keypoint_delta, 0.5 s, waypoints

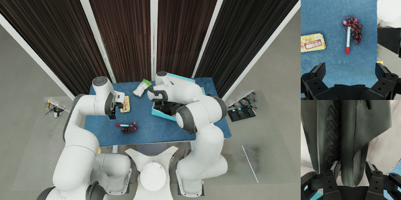R 63 1121 569, 2 98 -21, 15 -21 -96, 45. L -247 900 416, -1 100 -1, -1 -1 -100, 85. Camera 1213, -2 88 48, 100 2 0

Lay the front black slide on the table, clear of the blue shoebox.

R499516502511490458497510546
